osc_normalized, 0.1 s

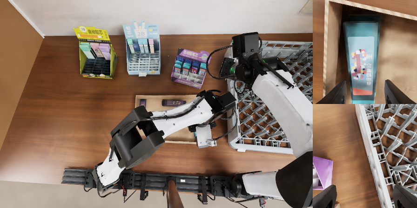R 409 -224 185, 54 -17 -82, -31 -95 0, 61. L 226 -103 43, 1 0 -100, -20 98 0, 38. Camera 40 10 750, 37 9 -93, 5 -100 -7

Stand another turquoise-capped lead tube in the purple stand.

[0.000, 0.000, 0.000, 0.000, 0.000, 0.000, -0.33, 0.000, 0.000, 0.000, 0.000, 0.000, 0.000, 0.21]
